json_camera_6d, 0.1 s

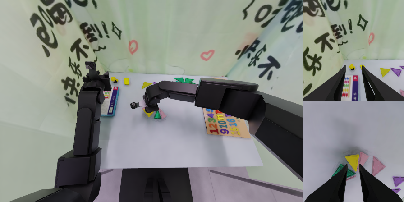R -17 52 587, -15 49 86, -27 -86 44, 29. L -239 -136 474, -8 -75 66, 99 3 15, 40. Base. Camera 597, -1 -50 -87
{"right": {"position": [-0.017, 0.052, 0.587], "rotation": [-0.951, 0.169, -0.259, -0.271, -0.856, 0.441], "gripper": 0.029}, "left": {"position": [-0.239, -0.136, 0.474], "rotation": [0.132, -0.660, -0.739, 0.988, 0.031, 0.149], "gripper": 0.040}, "base": [0.000, 0.000, 0.000]}

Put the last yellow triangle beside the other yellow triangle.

{"right": {"position": [-0.017, 0.053, 0.589], "rotation": [-0.951, 0.168, -0.261, -0.271, -0.856, 0.440], "gripper": 0.030}, "left": {"position": [-0.238, -0.136, 0.474], "rotation": [0.133, -0.661, -0.738, 0.988, 0.031, 0.149], "gripper": 0.039}, "base": [0.000, 0.000, 0.000]}
